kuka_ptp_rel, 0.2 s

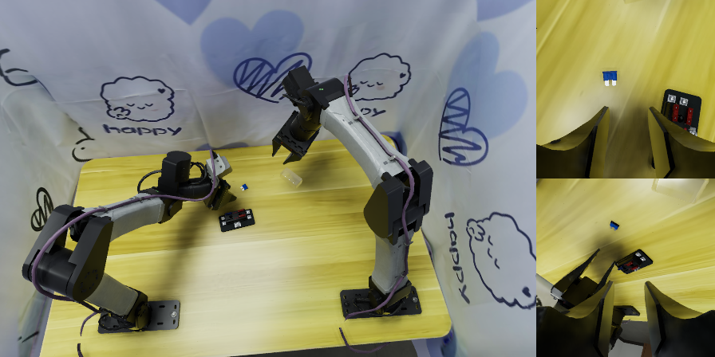R joints 25 114 112 -72 -10 62, 358 -75 176, 18 27 -95, -56 -77 -32, 31. L joints -23 94 41 15 38 20, 318 74 57, 34 -80 -49, -90 -43 8, 39. Camera -82 -22 870, 47 -2 -88, -5 -100 -1

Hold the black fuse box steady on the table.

R: PTP_REL {A1 5.20, A2 9.21, A3 5.21, A4 -0.77, A5 1.18, A6 12.85}
L: PTP_REL {A1 4.01, A2 -5.11, A3 -9.57, A4 11.06, A5 8.80, A6 0.46}
L: GRIP(40.0)
